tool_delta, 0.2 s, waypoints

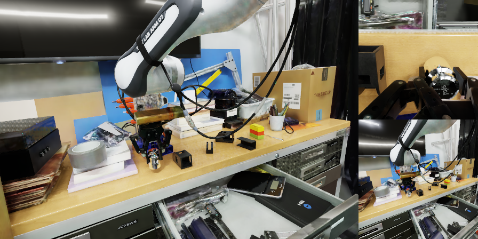R -103 254 541, 0 100 0, -91 0 -41, 39. Camera 652, -2 23 97, 100 7 0

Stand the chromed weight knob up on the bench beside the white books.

R500501515500499500461
